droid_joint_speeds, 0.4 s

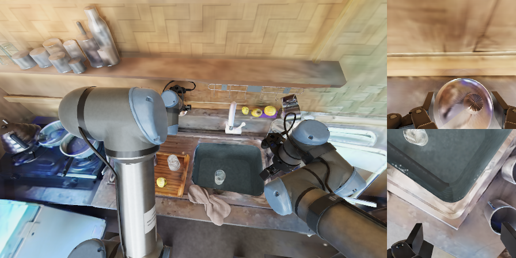R joints -62 -80 -139 -50 90 -6, 355 -263 372, 0 0 -100, 55 -84 0, 88. L joints -88 -132 -103 -2 89 0, 742 188 298, 55 0 -83, 1 -100 1, 67. Camera 74 2 1055, 57 10 -82, 12 -99 -4

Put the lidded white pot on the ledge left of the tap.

[0.00, 0.00, 0.00, 0.00, 0.00, 0.00, 0.00, 0.00, -0.01, 0.00, 0.01, 0.00, 0.00, 0.69]
